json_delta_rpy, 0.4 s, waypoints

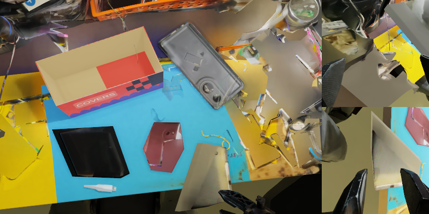R 100 -183 30, 41 54 -73, 83 11 55, 38. L 160 354 254, 70 -40 -59, -47 -88 4, 82. Camera 134 6 846, 17 -9 -98, 0 -100 9

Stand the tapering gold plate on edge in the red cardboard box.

{"right": {"position": {"x": -17.1, "y": -0.9, "z": -7.3}, "rotation": {"roll": 0.0, "pitch": -8.5, "yaw": -0.7}, "grip": 0.45}, "left": {"position": {"x": 0.0, "y": -0.1, "z": 0.1}}}
